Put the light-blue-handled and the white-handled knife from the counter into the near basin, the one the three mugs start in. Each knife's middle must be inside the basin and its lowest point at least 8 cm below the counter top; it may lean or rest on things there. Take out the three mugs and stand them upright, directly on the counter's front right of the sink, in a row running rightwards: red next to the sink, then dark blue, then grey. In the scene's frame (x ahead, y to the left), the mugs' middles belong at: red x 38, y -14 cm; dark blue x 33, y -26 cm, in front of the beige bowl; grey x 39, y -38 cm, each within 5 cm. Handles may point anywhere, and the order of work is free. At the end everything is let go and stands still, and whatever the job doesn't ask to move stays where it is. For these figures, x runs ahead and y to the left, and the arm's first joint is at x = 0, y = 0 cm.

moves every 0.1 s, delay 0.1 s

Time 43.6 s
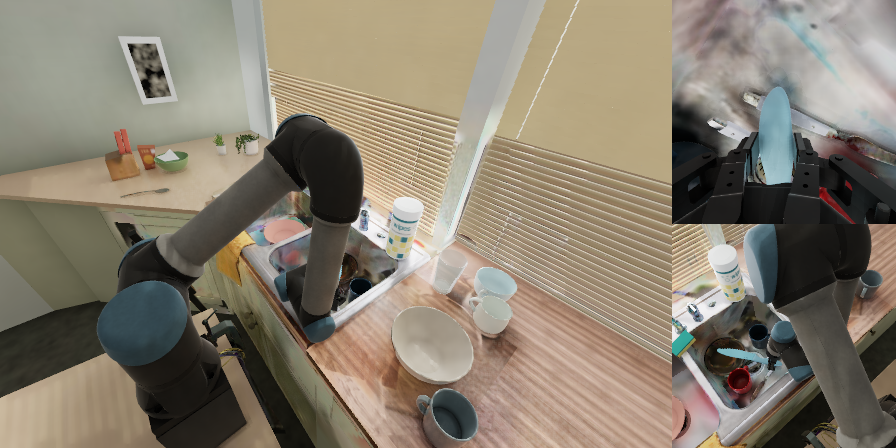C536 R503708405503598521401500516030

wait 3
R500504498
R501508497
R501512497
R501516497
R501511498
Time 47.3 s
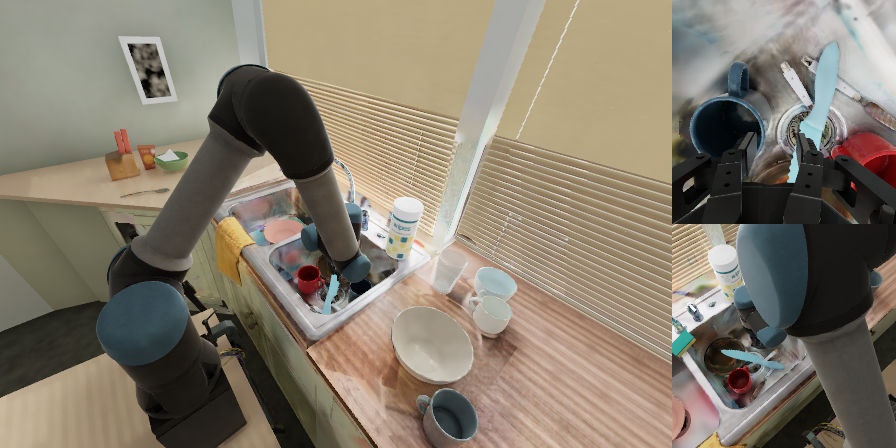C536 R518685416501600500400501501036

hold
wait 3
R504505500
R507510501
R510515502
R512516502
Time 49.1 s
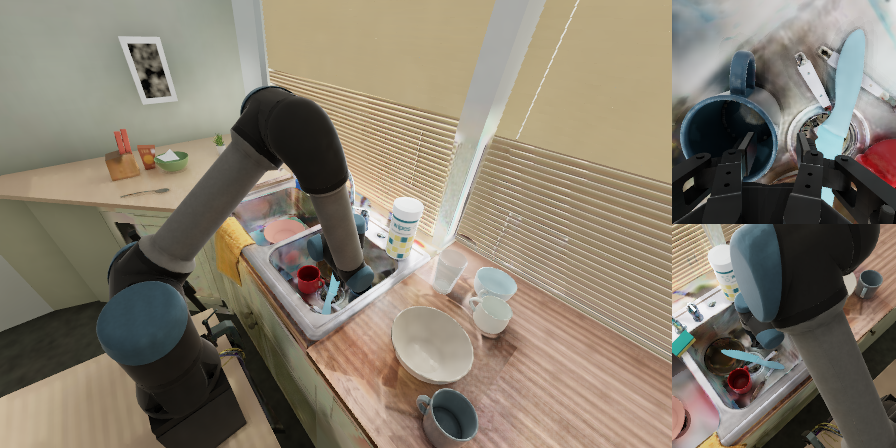C536 R522697418502600500400502501036

R501505499500500500463
R501502498500500500463
R501502498500500500463
R500502498
R500502498499500500477
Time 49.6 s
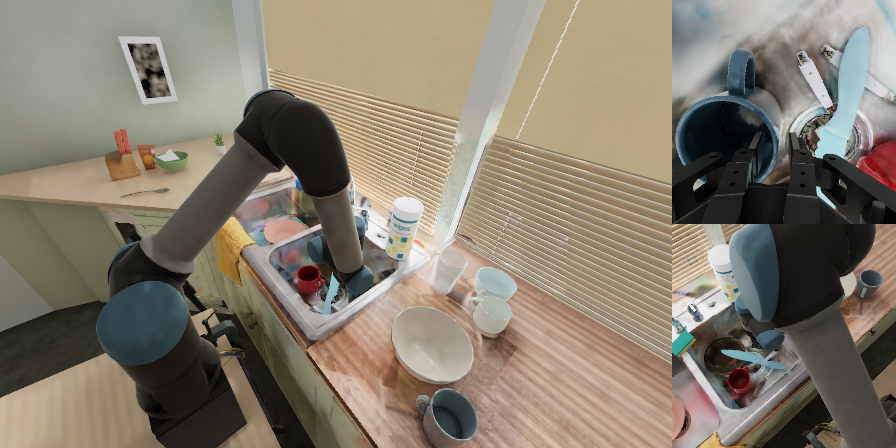C536 R523698418502600500400502501015

R500502498499500500492
R500502498499500500493
R500502498499500501493
R499502498
R499502499
R499502498
R499502498
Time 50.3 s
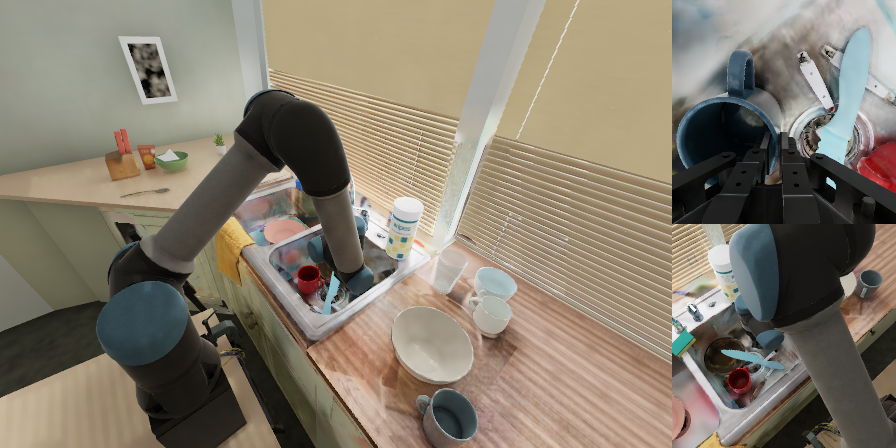C536 R523698418502600500400502501007

R499492498
R499482498
R489467493
R479455488
R467442481
R458434476
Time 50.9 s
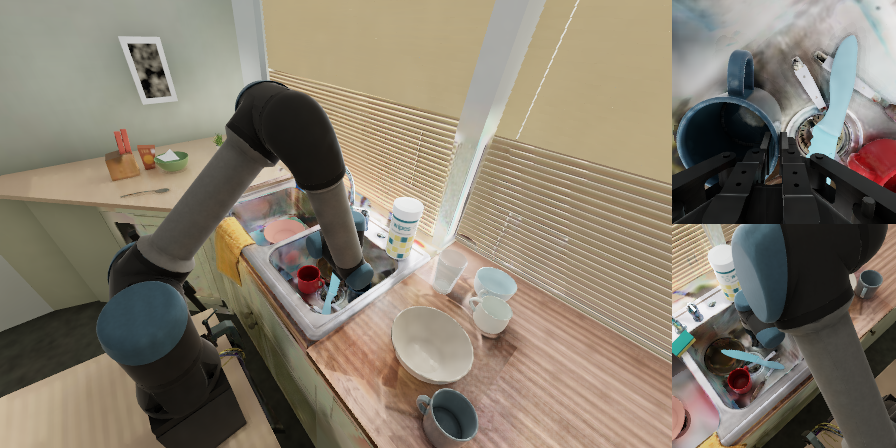C536 R521692416502600499400502501007

R452428473500502500493
R461443478
R459442477500505499493
R460441474500508499493
R458436468500511500493
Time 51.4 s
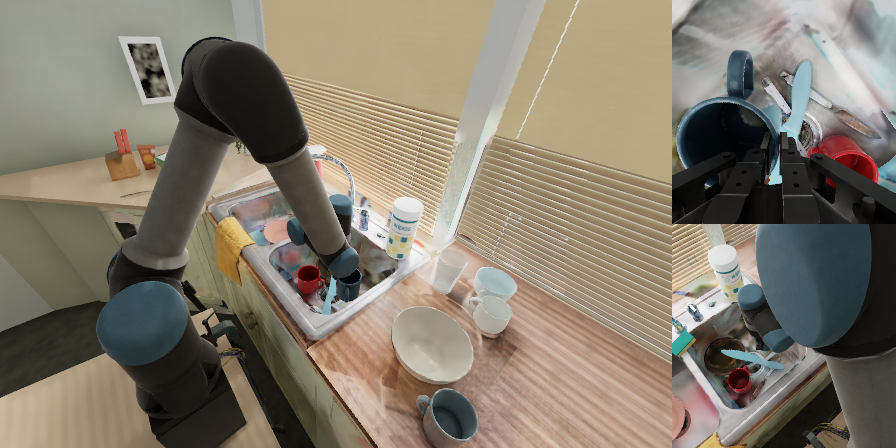C536 R509673409502600499400502503007

R458434460500513500493
R460433454500515500493
R465436445500516500493
R475452456500512500493
R478454451500512500493
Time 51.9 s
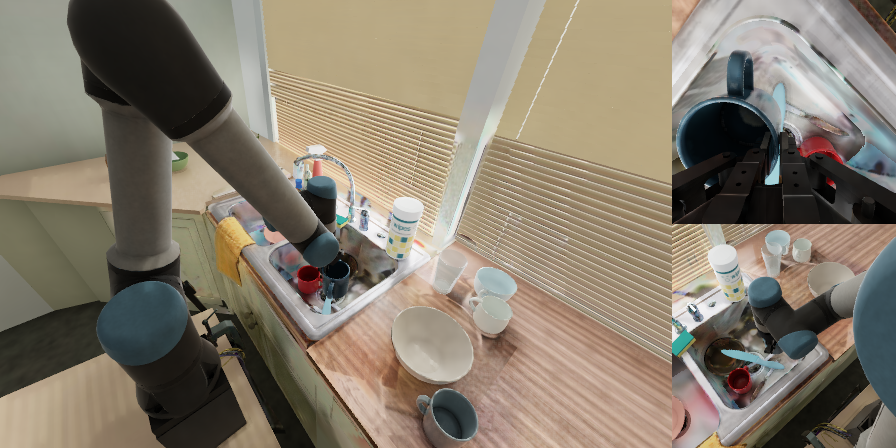C536 R497654398502600499401502516007

R482455444500513500493
R483453435500514500493
R485454432500514500493
R486457433500514500493
R490469451500510500493
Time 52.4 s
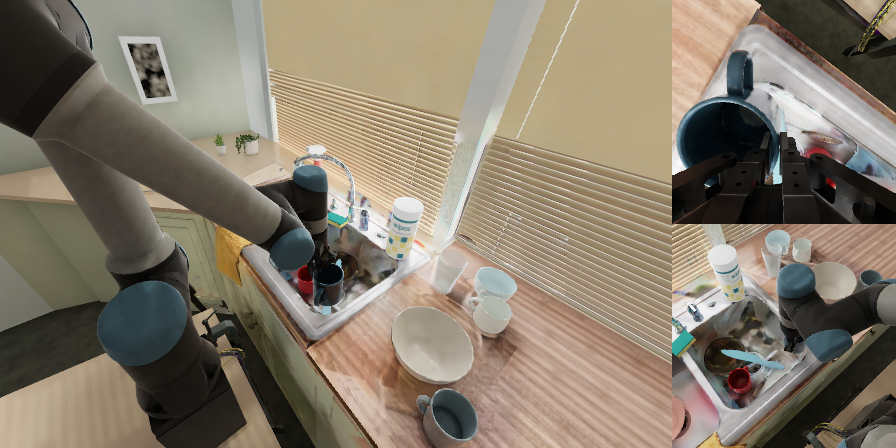C536 R492640380502600499404502530007

R493480467500507500493
R495489482500504500493
R497495491
R498497496
R499499498
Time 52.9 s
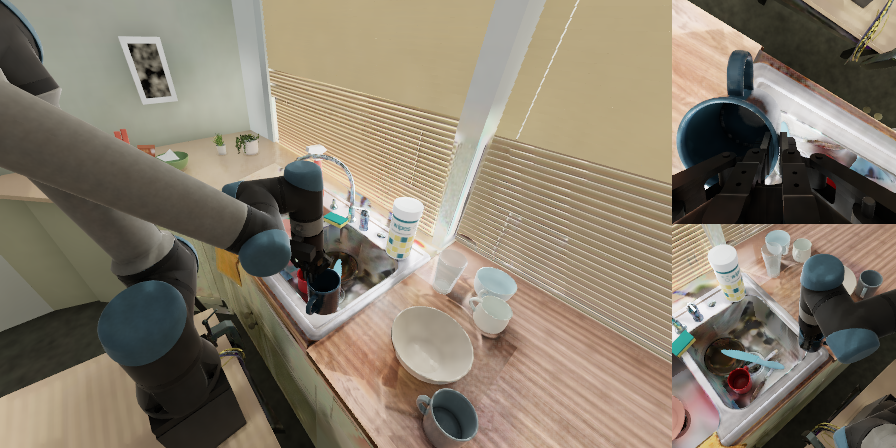C536 R490633370502600499407502536007

hold
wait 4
R507502496500501500493
R524506484500507500493
R548513466500515500493
R572521442499523499493
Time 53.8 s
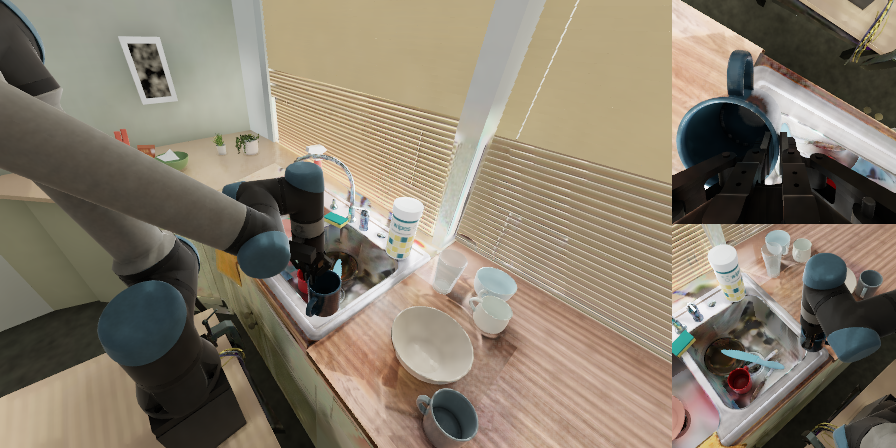C536 R491634369501600499408502538007

R588529418499530499493
R573525429499525499493
R572529414499527499493
R564531406499528499493
R557531403499527499493
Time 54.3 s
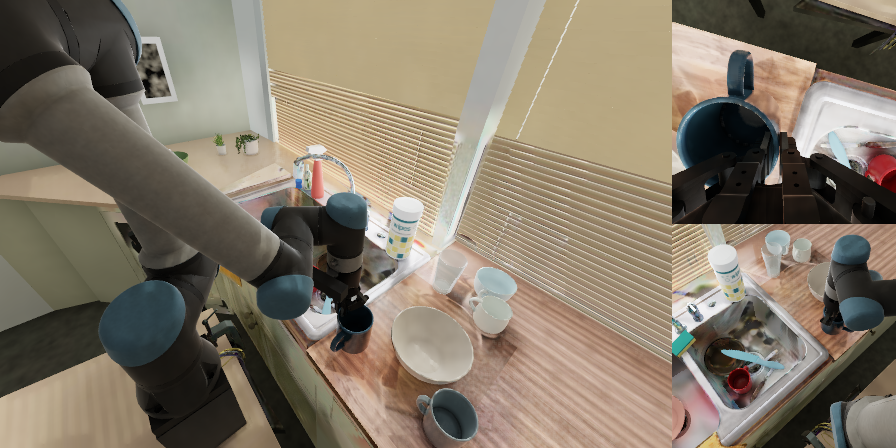C536 R513641348501600497421502561007

R545527415499523499493
R530519439499516499493
R518511462499510499493
R510505480500505499493
R506502490
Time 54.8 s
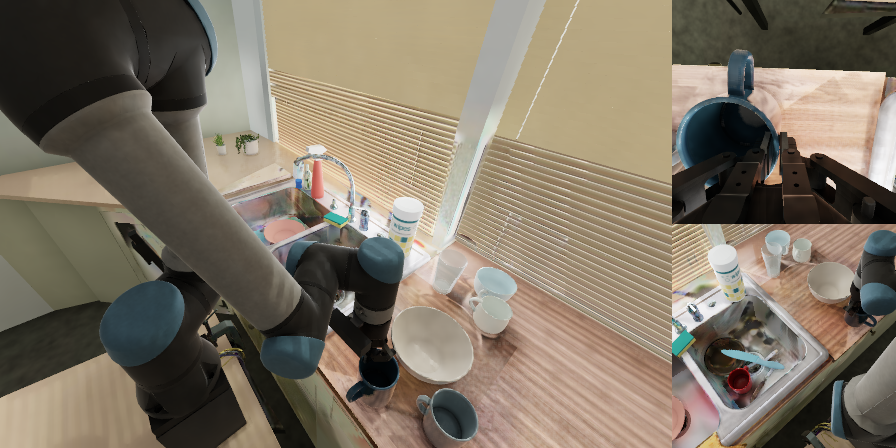C536 R524649327501600496435503576007

R505500495
R504499498
R503499499
R502499500
hold
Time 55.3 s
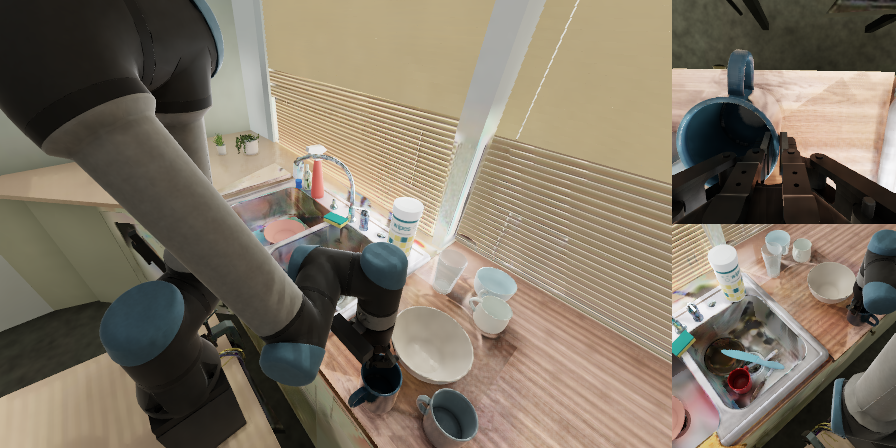C536 R525649325501600496437504577007

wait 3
R502504501
R504508501501500501493
R504512501
R503515501
R502511501
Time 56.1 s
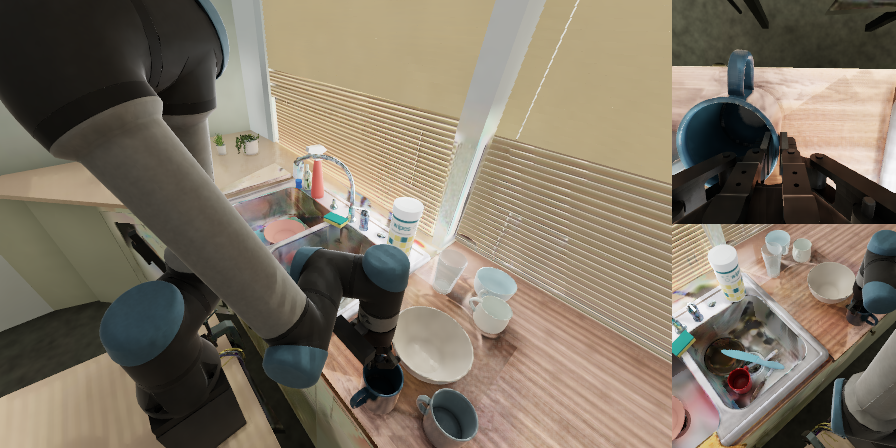C536 R526650325501600497437503577007

R501506501
R500502501500500501529
R500500500500500500529
R500500500500500500529
R499500501500500500529
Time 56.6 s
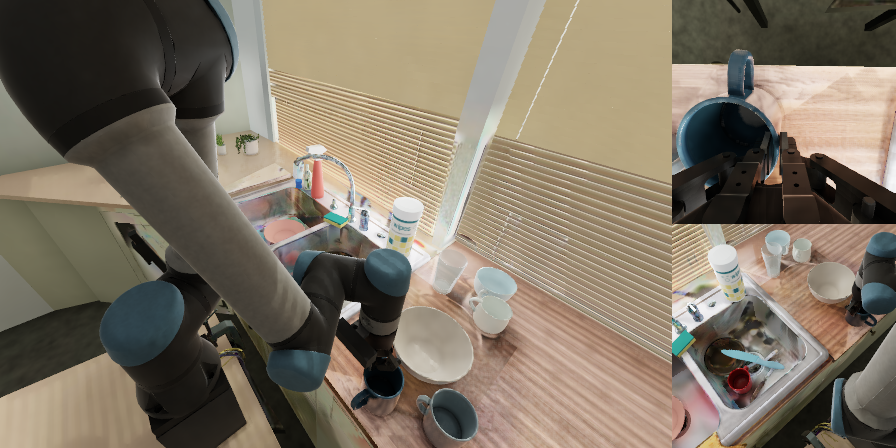C536 R527652325501600497437503577012

R499500501500500500520
hold
hold
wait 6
R500486500
R500470499
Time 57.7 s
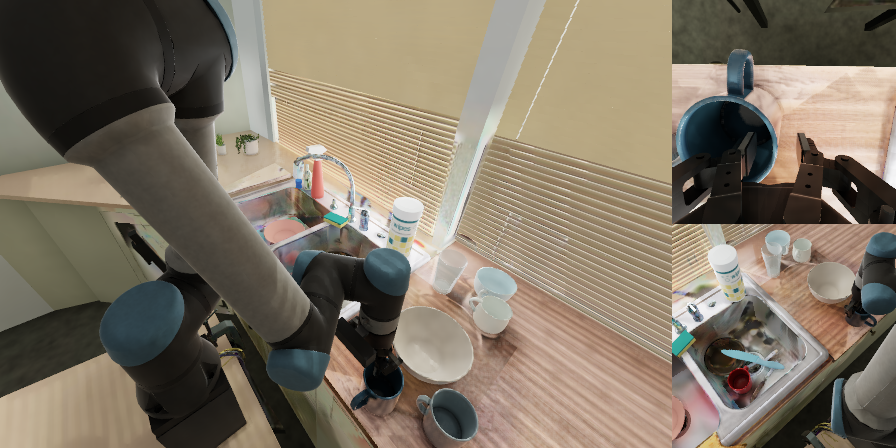C536 R527652325501600497437503577036

R499458513
R498450526
R499459525
R499471520
R500483512
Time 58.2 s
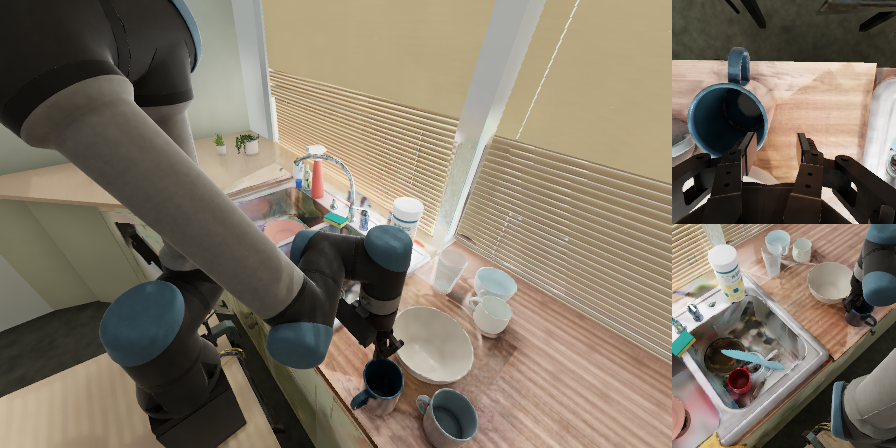C536 R526641329501600497437502577036

R501491506
R502495502
R502497500
R502498500
hold
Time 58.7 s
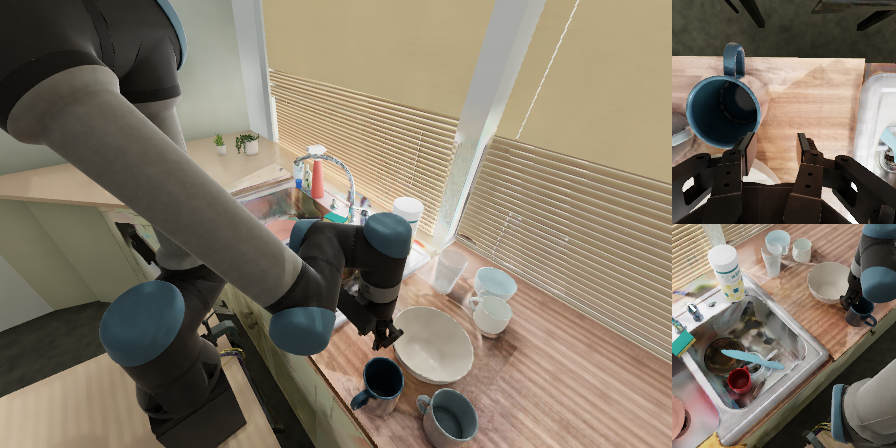C536 R526638332501600497437502577036

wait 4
R500502503500499500500
R503506514500495500500
R506512531500490500500
R508520552500483500500
R507529575500476500500
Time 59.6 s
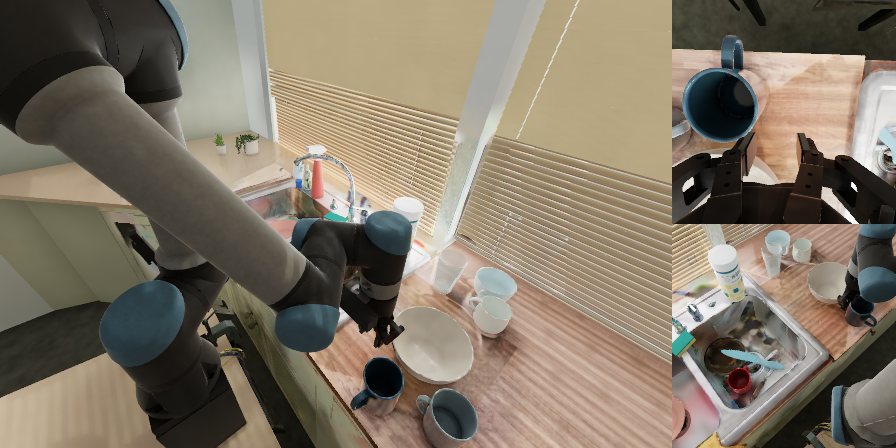C536 R527639335501600497434503575036

R503539597500469500500
R494548617500464500500
R492540596500471500500
R480546607500468500500
R466553617500465500500
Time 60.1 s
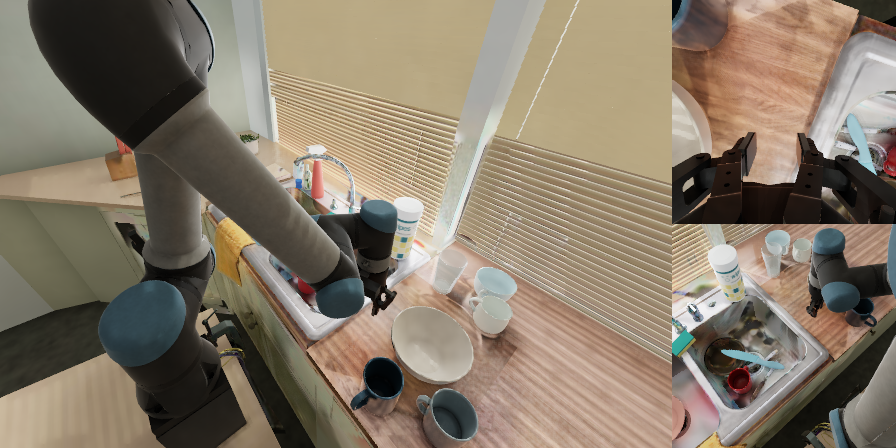C536 R527650362502600498415503552036

R469544594500471500500
R454552606500467500500
R437559612501465500500
R446548589501472500500
R430555594501469500500
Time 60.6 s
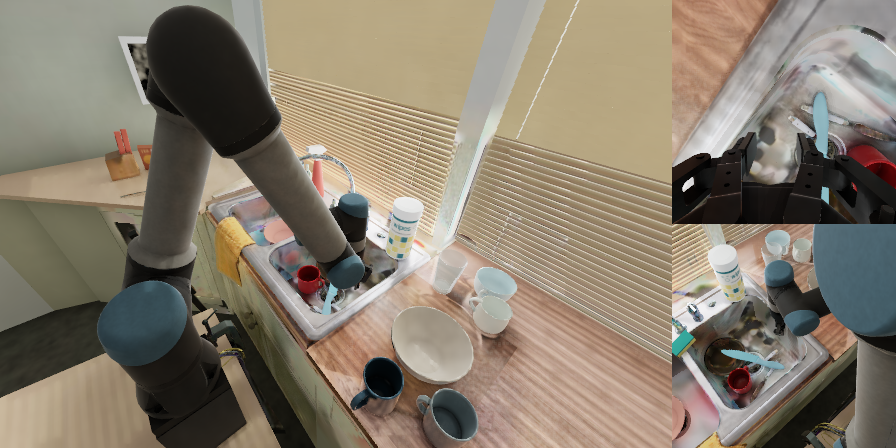C536 R517665394503600498402503521036

R417559592500467500500
R431548571500474500500
R420552570500472500500
R416552563500473500500
R413552557500473500500
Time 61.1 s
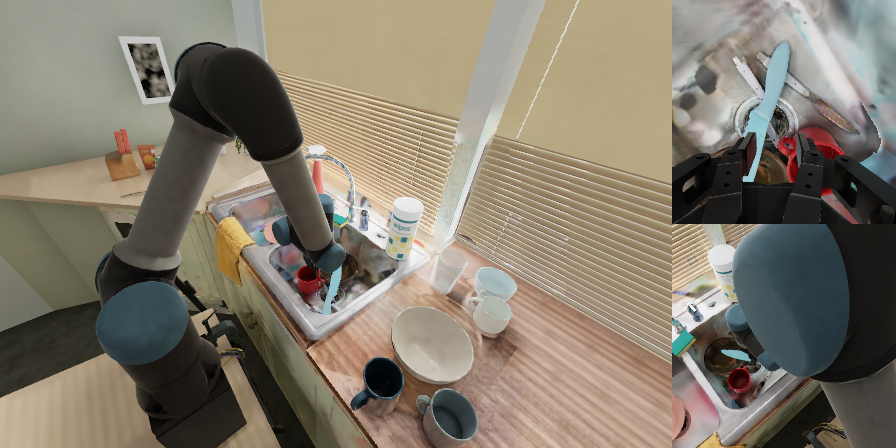C536 R495680419503600500400503491036

R418547547500476500500
R435537534500481500500
R456525521500488500500
R474515512500493500500
R486508506500496500500
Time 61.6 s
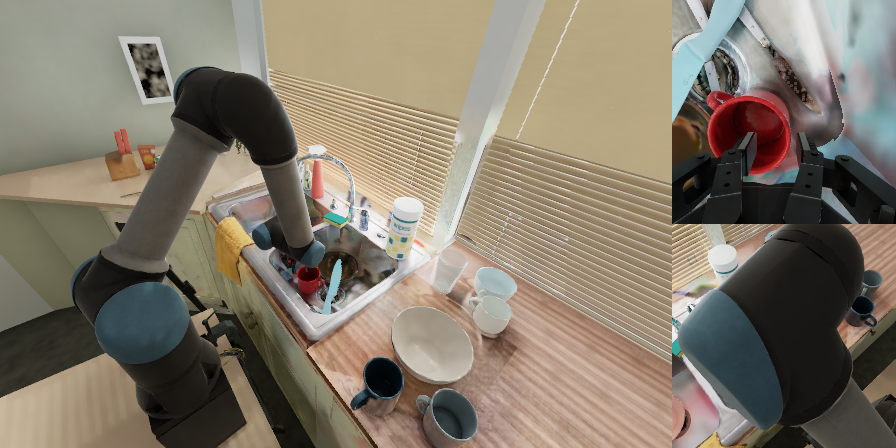C536 R474692432503600500405503469036

R493505502
R496503501
R498502500
hold
hold
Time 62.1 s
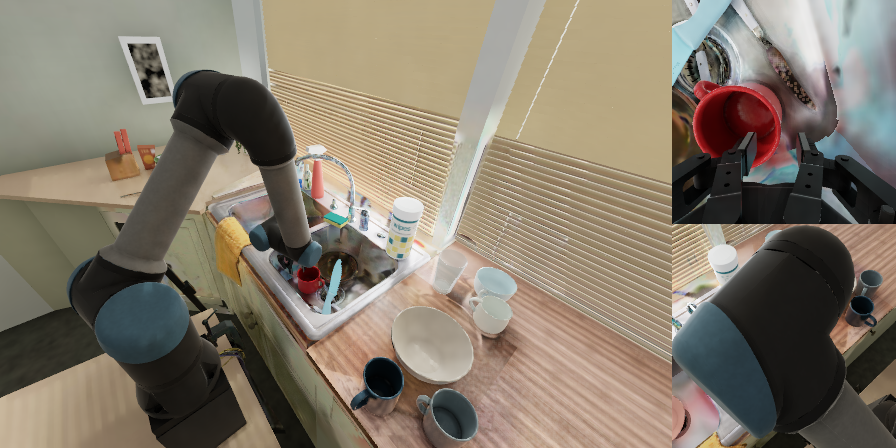C536 R472694434503600501406503467036

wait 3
R501505499
R502510498
R503515498
R503518498
R503520498
R502521499
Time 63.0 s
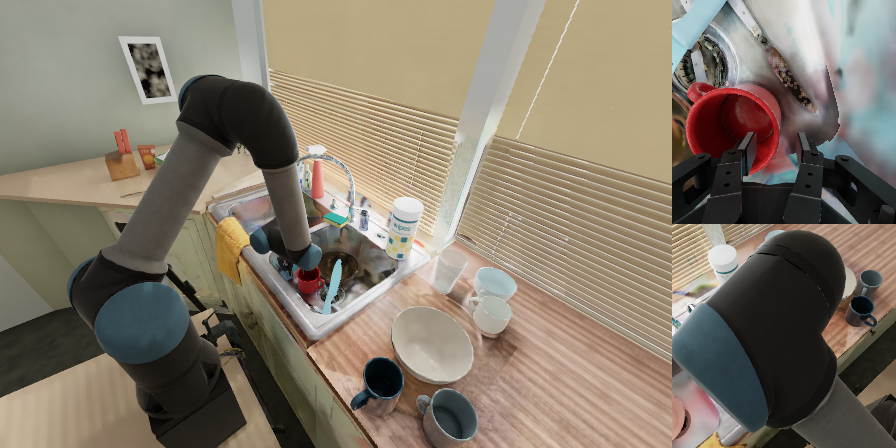C536 R472697433503600500406503466036

R502521499
R501521499
R501514499
R501507500
R502502500500501500463
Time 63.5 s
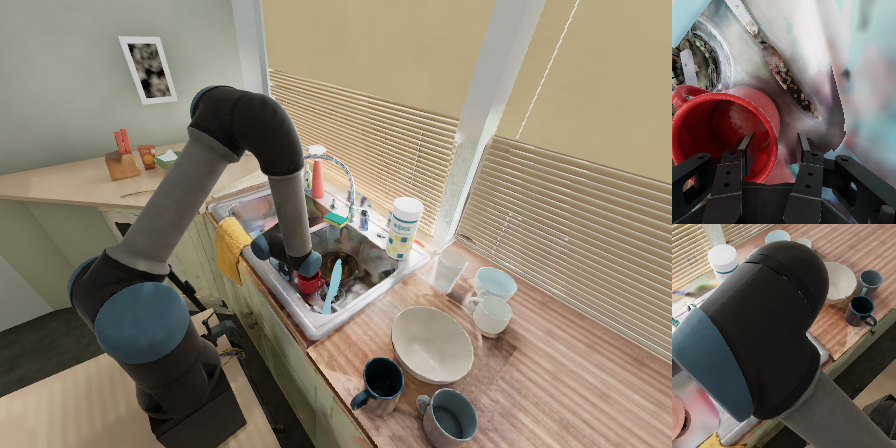C536 R472703433503600500406503466036

R502500500500501500463
R502500500500501500463
hold
R501500499500500500477
R501500499500500500491
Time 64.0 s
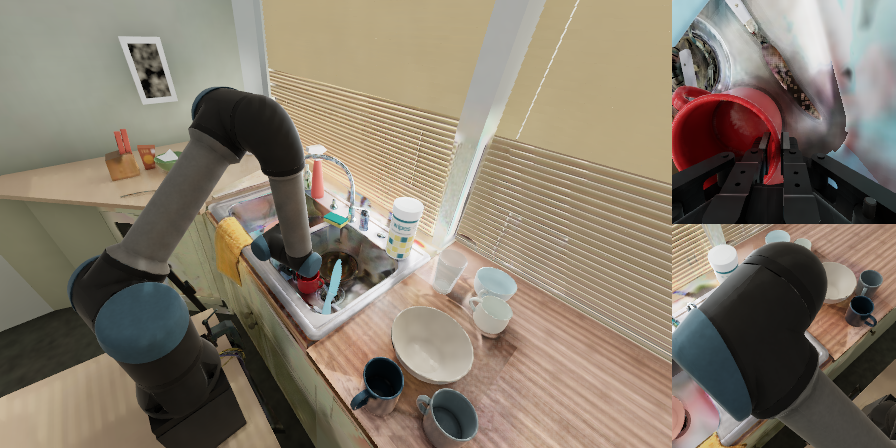C536 R472703433503600501406503466009

R501500499500500500491
R501500499500500500491
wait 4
R500490500
R500480500
R502465489
R504453478
R507441465501501500491
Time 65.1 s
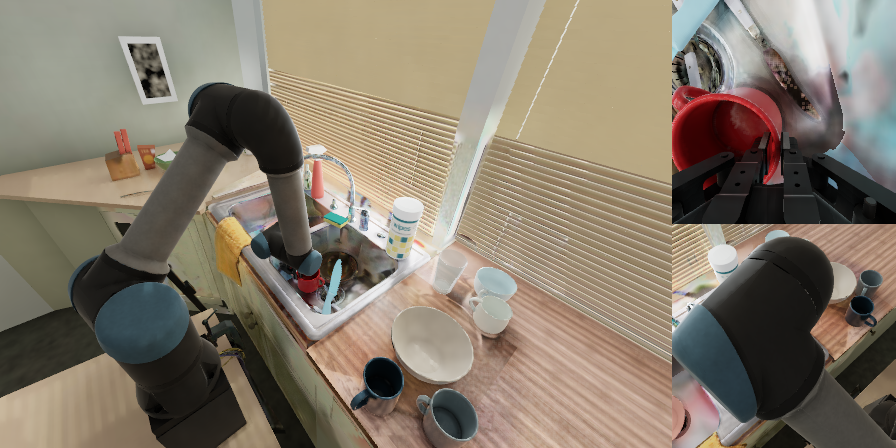C536 R472700432503600500406503466009

R509433455
R512429448501504500491
R510445458500504500491
R511445456500505500491
R514445452500506500491
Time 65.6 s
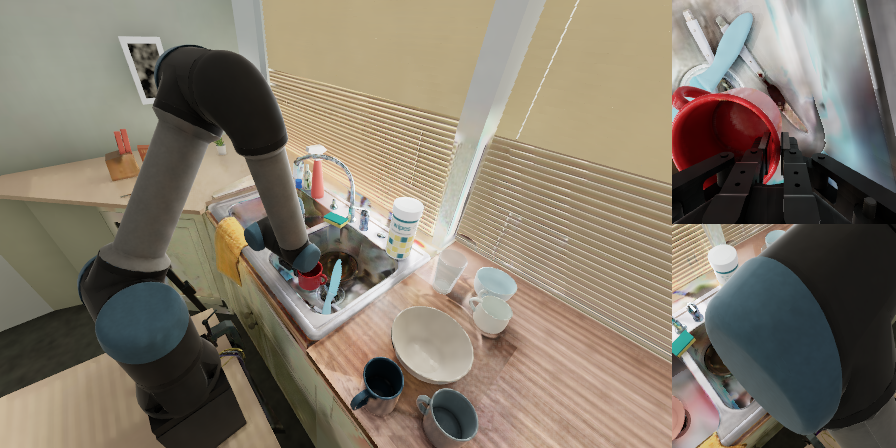C536 R475682419503600501405503469009

R518441446500507500491
R523439439500508500491
R526439435500509500491
R520454449500507500491
R522456447500507500491
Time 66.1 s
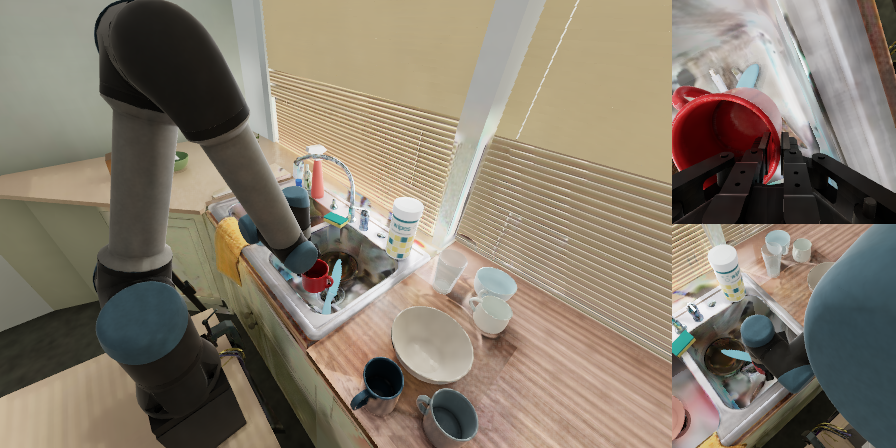C536 R481665403503600500403503476009

R524456445500507500491
R528452439501508500491
R531449433501508500491
R524460448501507500491
R522463451500506500491
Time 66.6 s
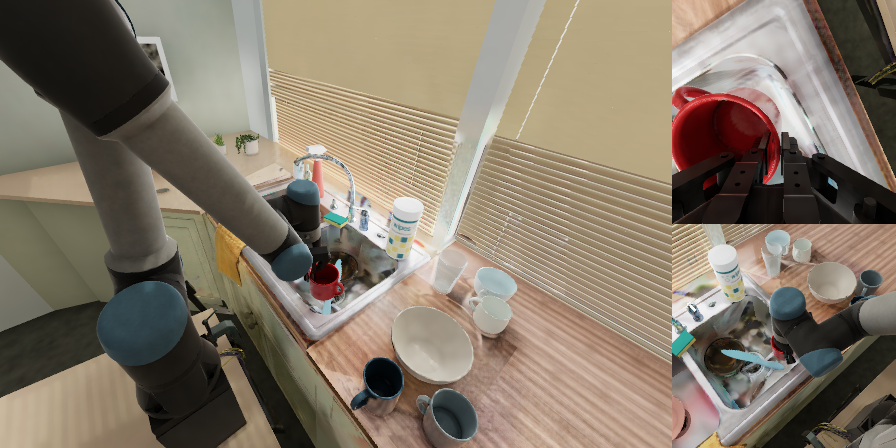C536 R489651385503600500401503483009

R520465455500506500491
R515474466500504500491
R510481477
R505489487
R502494494
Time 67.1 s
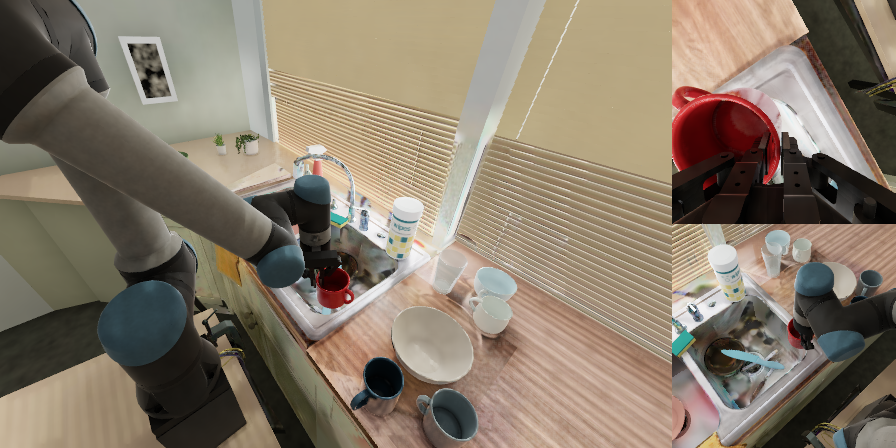C536 R495642373503600500401503489009

R500496497
R500498499
hold
hold
hold
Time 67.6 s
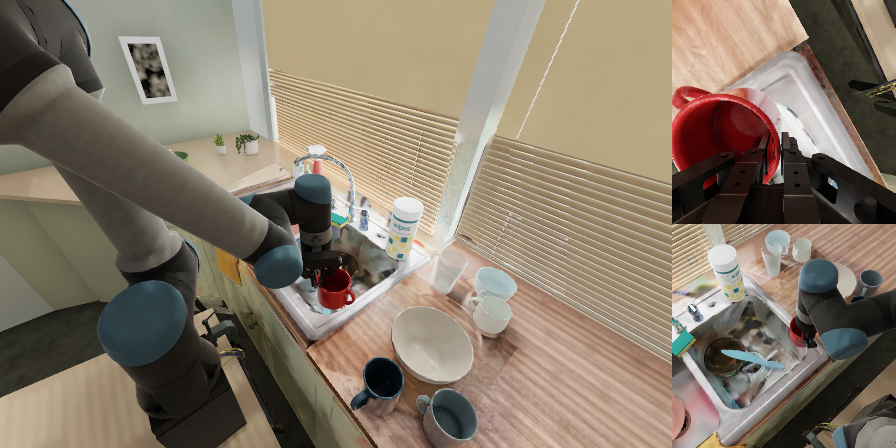C536 R495641372503600500401503489009

hold
R513508492500508500491
R541525469499527500491
R564543444499545499491
R569548435499549499491
R555539446499540499491
R536527462499527499491
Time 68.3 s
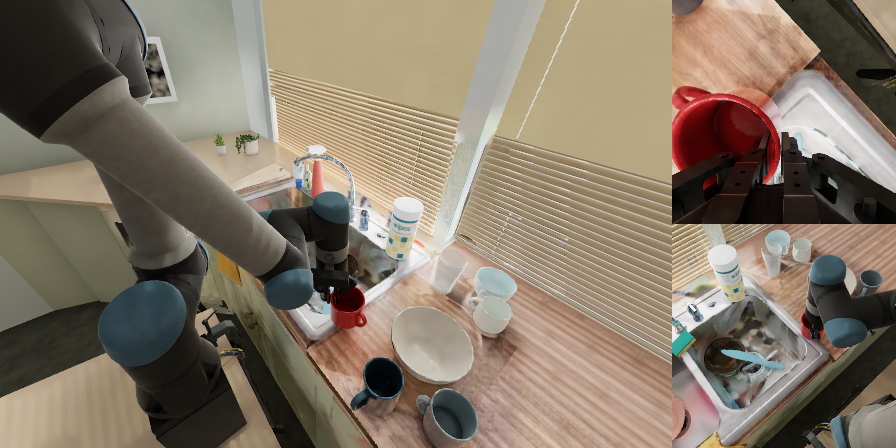C536 R507649362503600499402503518009

R520515478499515499491
R511507489499507500491
R507503495500503500491
R505501498
R504500499
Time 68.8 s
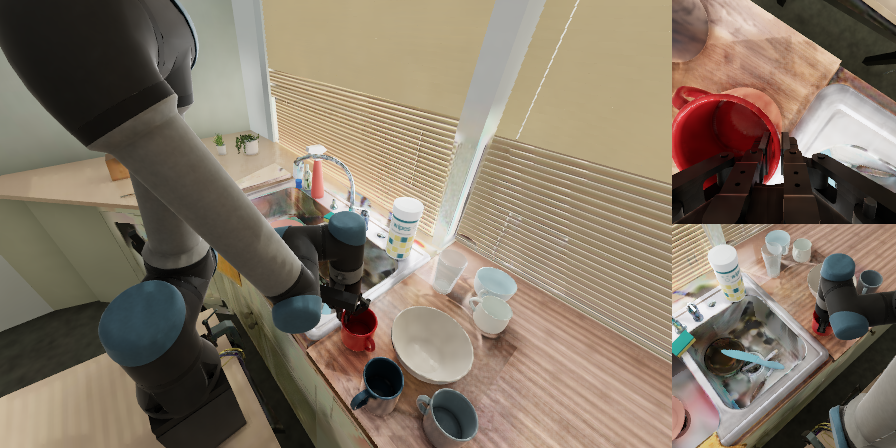C536 R513654355502600498406503535009

R502500500
hold
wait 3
R499504500
R499508500
R499512500
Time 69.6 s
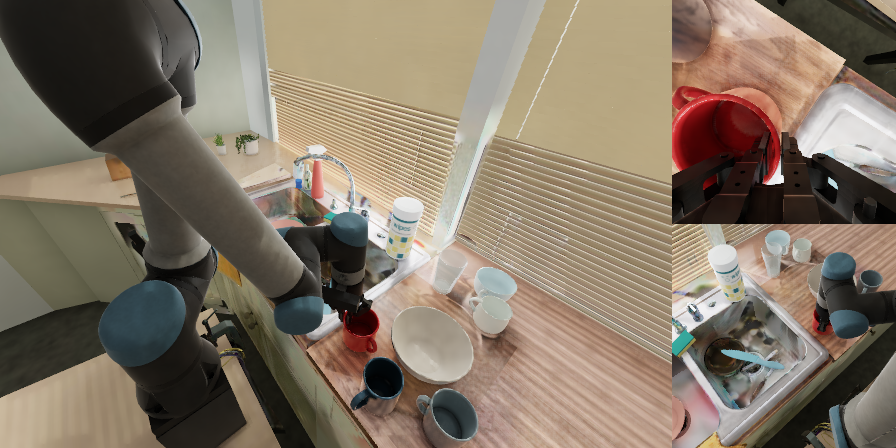C536 R514654355503600498406503535009

R498516499
R498512499
R498507499
R498503499500500500527
R498502500500500500527
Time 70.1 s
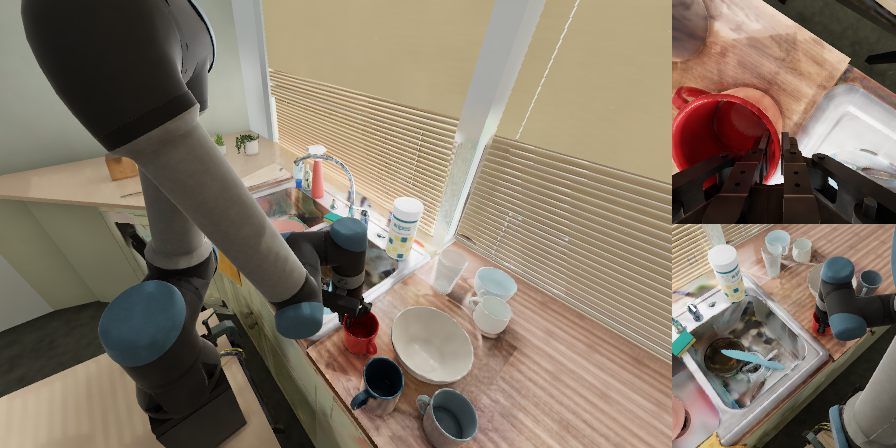C536 R514657355503600498406504535009

R497501500500500501527
R497501500500500501527
R497501500500501501517
R498501500
R498501499
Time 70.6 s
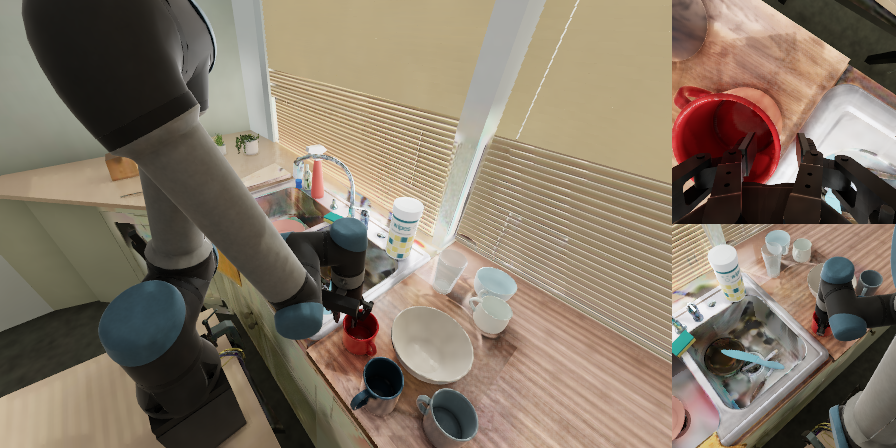C536 R514657355503600498406503535036

hold
hold
hold
hold
hold
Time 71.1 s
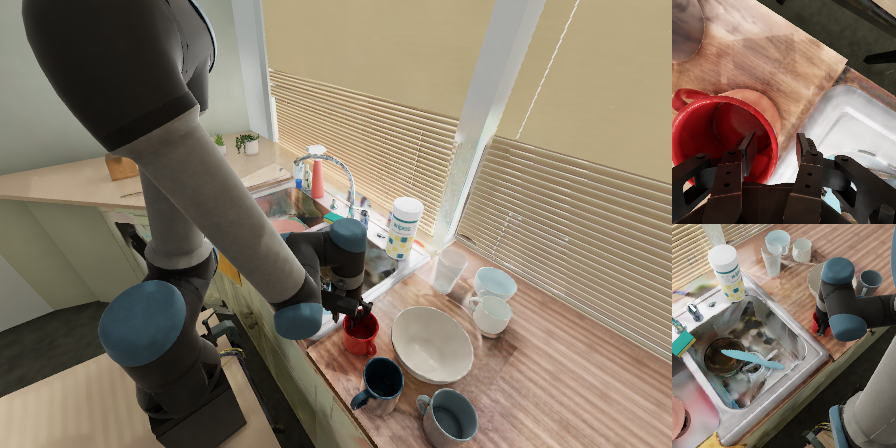C536 R513657355502600498407503535036

hold
R501490500
R501480501
R501460501
R502443501
R502428501500499499540
R501417501500499499540
R501433501500499499540
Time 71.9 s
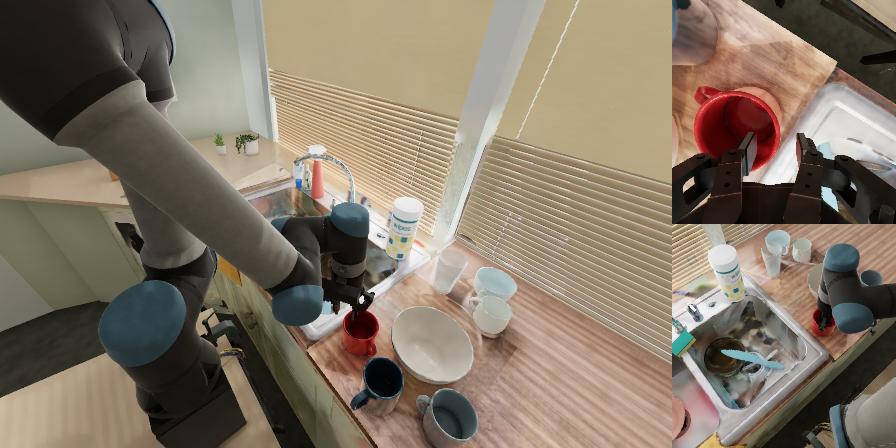C536 R513645354502600498407503536036

R501452500500499499540
R501471500500500499535
R501485501500500500520
R501492501500500500509
R502495501500500500509
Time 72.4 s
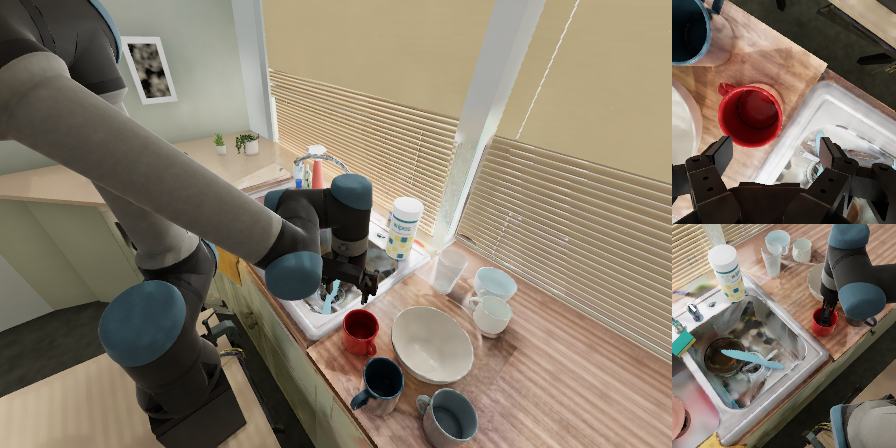C536 R513632354502600498406503535080

R502497501
R501499501
R501500500
hold
hold
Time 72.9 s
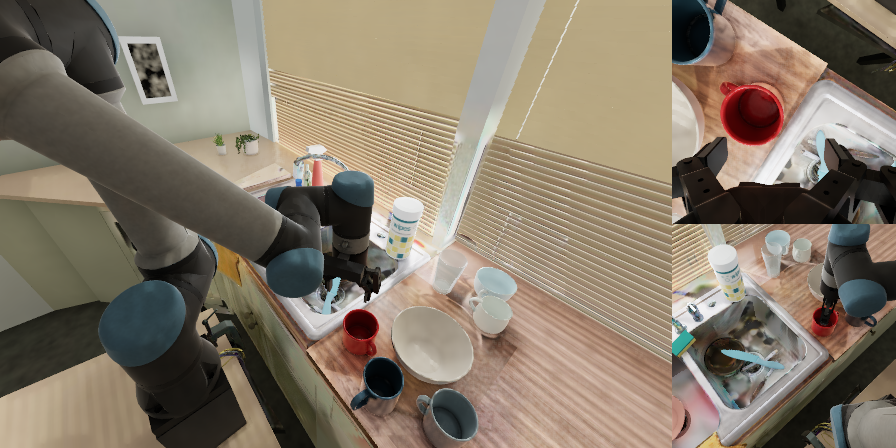C536 R514631355502600498406503535084

hold
hold
hold
hold
hold
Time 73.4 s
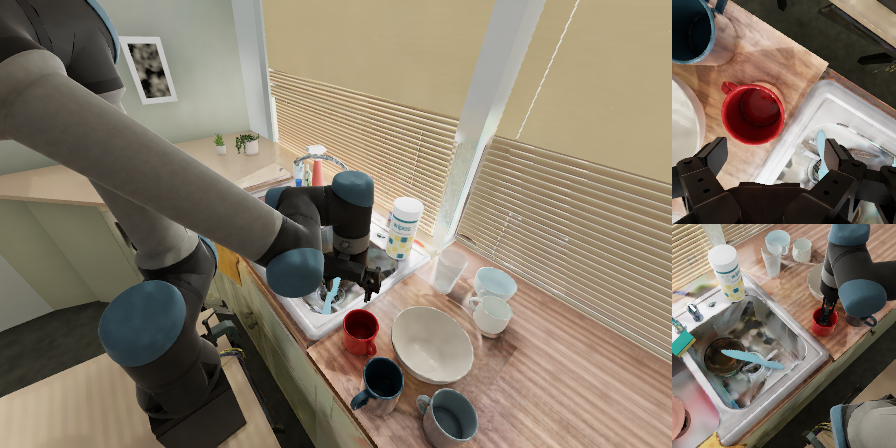C536 R514631355503600498406503535084

hold
hold
hold
hold
hold
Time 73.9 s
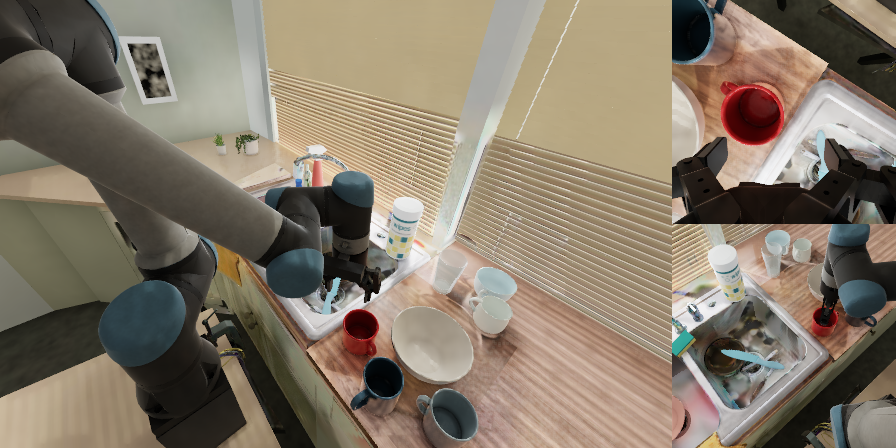C536 R514631355502600498406503535084

done
